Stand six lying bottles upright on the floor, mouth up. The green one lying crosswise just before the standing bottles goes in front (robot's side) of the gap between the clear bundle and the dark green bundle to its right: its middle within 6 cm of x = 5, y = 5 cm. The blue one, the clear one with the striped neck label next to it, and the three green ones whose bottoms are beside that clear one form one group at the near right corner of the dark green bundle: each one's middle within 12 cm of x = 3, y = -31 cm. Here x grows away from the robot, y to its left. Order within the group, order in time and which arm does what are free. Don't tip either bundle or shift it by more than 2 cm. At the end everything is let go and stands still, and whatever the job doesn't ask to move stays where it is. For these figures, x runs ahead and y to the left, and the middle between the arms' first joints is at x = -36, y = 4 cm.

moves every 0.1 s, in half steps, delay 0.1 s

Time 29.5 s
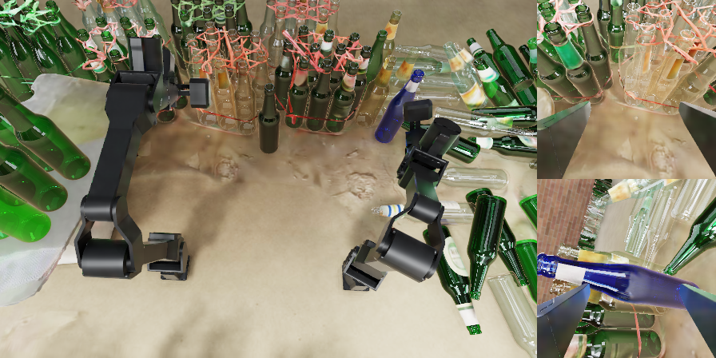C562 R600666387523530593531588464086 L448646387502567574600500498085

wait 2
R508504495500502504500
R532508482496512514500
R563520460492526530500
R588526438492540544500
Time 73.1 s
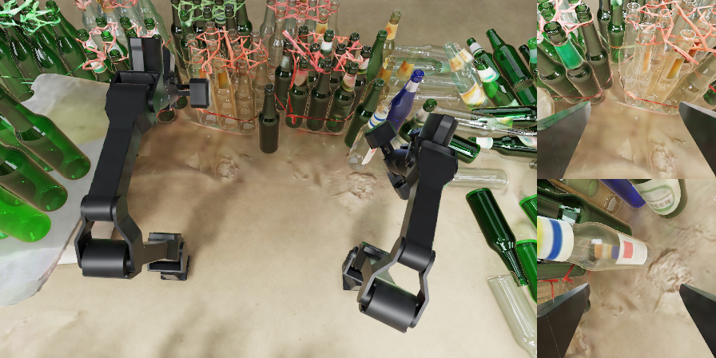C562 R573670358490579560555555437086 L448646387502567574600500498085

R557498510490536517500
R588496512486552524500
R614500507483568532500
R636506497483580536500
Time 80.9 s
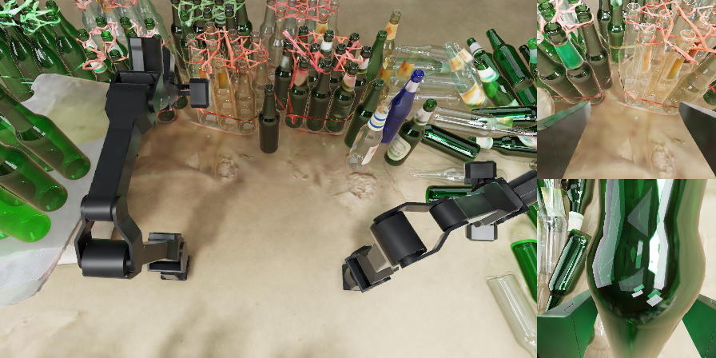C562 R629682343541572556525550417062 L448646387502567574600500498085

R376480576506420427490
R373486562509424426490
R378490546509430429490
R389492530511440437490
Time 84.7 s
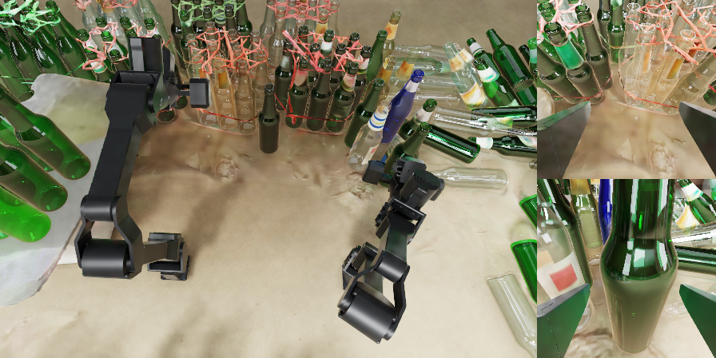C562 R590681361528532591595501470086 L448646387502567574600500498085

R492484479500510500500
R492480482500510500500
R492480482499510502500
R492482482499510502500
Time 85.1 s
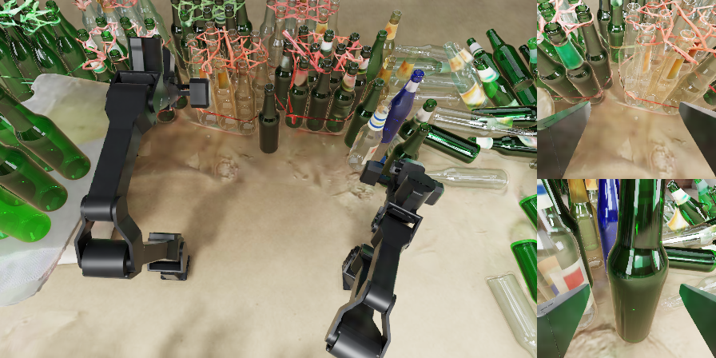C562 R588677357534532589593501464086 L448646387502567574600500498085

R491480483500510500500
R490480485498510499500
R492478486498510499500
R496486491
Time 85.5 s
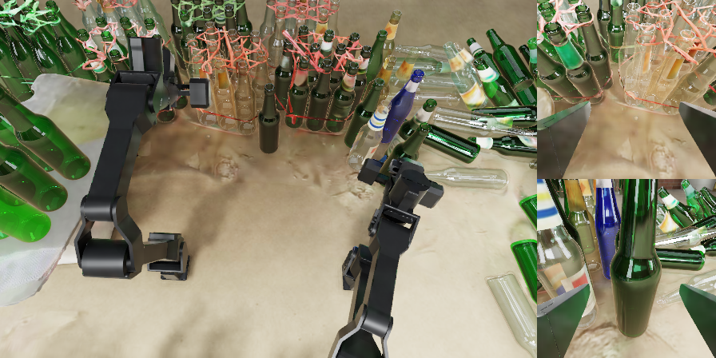C562 R586672354540532586591500458086 L448646387502567574600500498085

hold
hold
hold
hold
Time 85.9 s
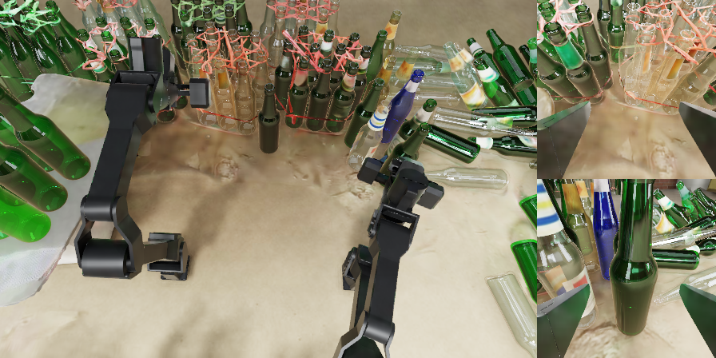C562 R586671354541532585590500457086 L448646387502567574600500498085

hold
hold
hold
hold
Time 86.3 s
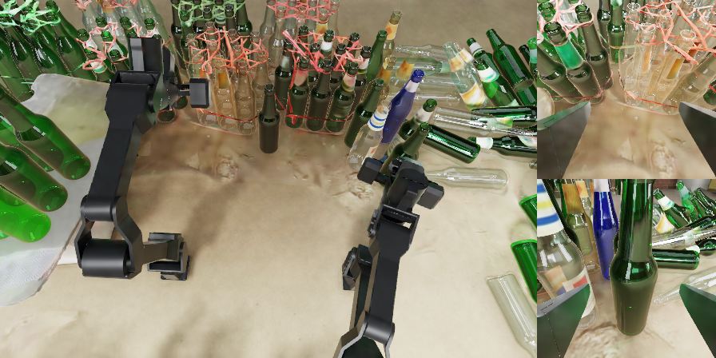C562 R586671354541532585590500457086 L448646387502567574600500498085

hold
hold
hold
hold
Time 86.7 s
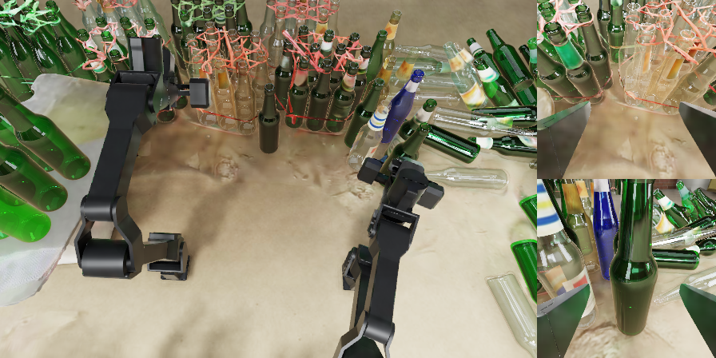C562 R586672354541532585590500457086 L448646387502567574600500498085

hold
hold
hold
hold
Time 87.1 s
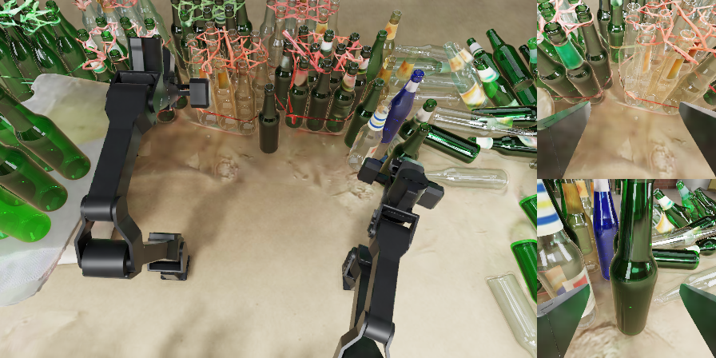C562 R586672354541532585590500457086 L448646387502567574600500498085

done
